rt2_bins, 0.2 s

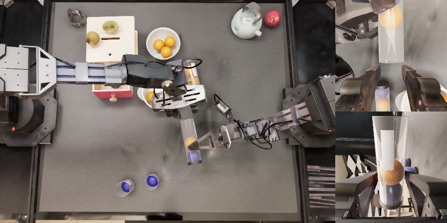R -108 -64 102, -24 97 -10, 6 -9 -99, 41. L -10 -50 102, -22 -29 -93, -14 95 -27, 36. Camera -155 9 943, 18 0 -98, 0 -100 0

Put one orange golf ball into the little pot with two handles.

0 128 129 136 123 150 125 255 128 128 128 128 128 128 110
